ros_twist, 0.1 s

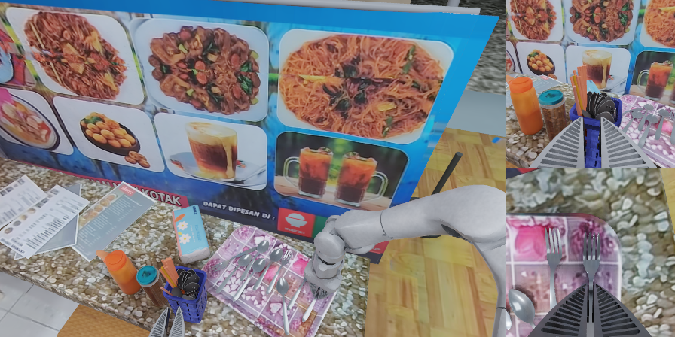R 449 -136 35, 0 0 -100, -59 -81 -1, 6. L 336 271 199, 93 3 -37, 4 -100 1, 21. Camera 20 46 1029, 71 1 -70, -1 -100 -3

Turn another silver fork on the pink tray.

right_twist: {linear: {x: -0.005, y: -0.002, z: -0.025}, angular: {x: 0.00, y: 0.00, z: 0.00}}
right_gripper: {position: 0.000}
left_twist: {linear: {x: 0.000, y: 0.000, z: 0.000}, angular: {x: 0.00, y: 0.00, z: 0.00}}
left_gripper: {position: 0.022}
